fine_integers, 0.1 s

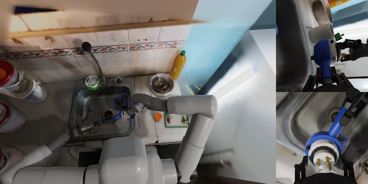R 356 23 291, 13 33 -94, 65 68 33, 71. L 337 121 273, 34 -90 -27, -15 -33 93, 24. Camera 42 -45 1238, 45 -2 -89, -8 -100 -2
35632,2320,29132,11155,28753,5648,7077,33749,12112,27330,18592,926,4264,2399

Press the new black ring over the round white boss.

35559,2164,29667,11140,28749,5718,7240,33678,12038,27389,18571,902,4259,0
